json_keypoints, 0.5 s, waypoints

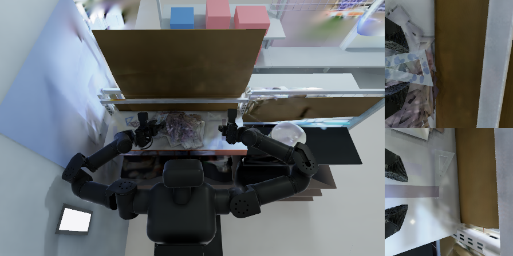R 470 -252 72, 60 -4 -80, -8 -100 -1, 39. L 527 163 55, 77 -29 -57, -19 -96 22, 49. Camera -134 -42 1161, 48 0 -88, 0 -100 0
{"right": {"points": [397.3, -247.0, 167.3, 472.2, -222.7, 72.0, 467.7, -281.3, 71.6]}, "left": {"points": [434.3, 197.0, 123.6, 520.3, 129.7, 63.1, 533.4, 195.6, 47.6]}}

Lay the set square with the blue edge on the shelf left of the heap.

{"right": {"points": [397.4, -247.1, 167.2, 472.1, -222.2, 71.9, 467.6, -281.8, 71.5]}, "left": {"points": [362.2, 385.6, 126.2, 427.1, 313.7, 48.9, 456.7, 368.2, 47.9]}}
